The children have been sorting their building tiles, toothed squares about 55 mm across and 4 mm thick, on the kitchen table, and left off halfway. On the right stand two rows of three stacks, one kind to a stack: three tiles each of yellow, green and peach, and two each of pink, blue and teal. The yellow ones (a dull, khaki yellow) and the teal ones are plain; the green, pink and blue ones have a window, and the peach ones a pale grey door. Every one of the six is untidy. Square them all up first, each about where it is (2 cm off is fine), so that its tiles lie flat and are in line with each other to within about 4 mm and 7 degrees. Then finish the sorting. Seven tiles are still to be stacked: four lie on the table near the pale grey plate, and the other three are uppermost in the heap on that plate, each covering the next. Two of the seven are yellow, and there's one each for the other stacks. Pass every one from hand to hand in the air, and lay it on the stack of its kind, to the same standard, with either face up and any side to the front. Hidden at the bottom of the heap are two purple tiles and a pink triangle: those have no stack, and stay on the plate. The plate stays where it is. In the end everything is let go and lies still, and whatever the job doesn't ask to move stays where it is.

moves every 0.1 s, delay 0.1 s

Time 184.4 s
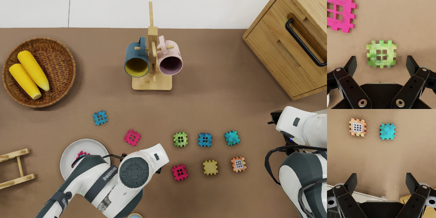C582 R591686254499600501470499595087e595586138 L482725232498600499595502469087e424591157

R499498499 L502502502
R498499499 L501502501
R498500499 L501502501
R498500499 L501502501
L501502501
L501502501
L501502501
hold
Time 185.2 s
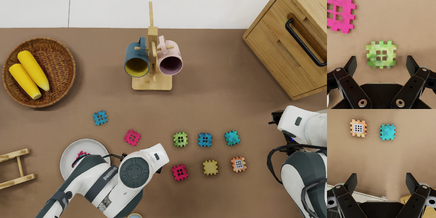C582 R591685254498600500470499595087e595586138 L482725232498600499595502469087e424591157

hold
hold
hold
hold
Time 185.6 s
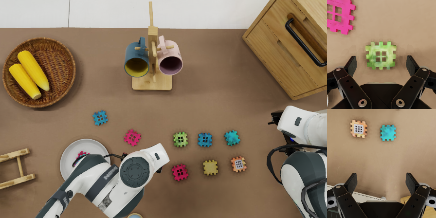C582 R591685254498600500470499595087e595586138 L482726232498600499595502469087e424591157

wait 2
L500502500
L499505500
L499507500
L499507500
